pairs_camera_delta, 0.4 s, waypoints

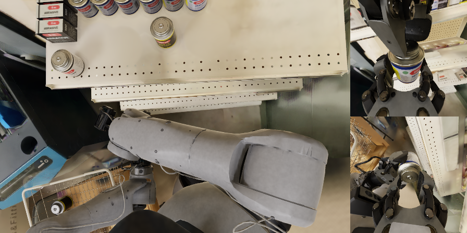R -107 29 767, -5 -4 100, 40 -92 -1, 43. L -110 21 818, 2 -100 0, 100 2 5, 67. Camera 715, -13 -5 -99

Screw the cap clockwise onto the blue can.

R: position x=+0 y=-1 z=-1 rotation rx=-0.2 ry=-1.5 rz=+31.2 grip=-43 | L: position x=-1 y=-1 z=+0 rotation rx=+0.1 ry=+0.0 rz=-0.1 grip=-41
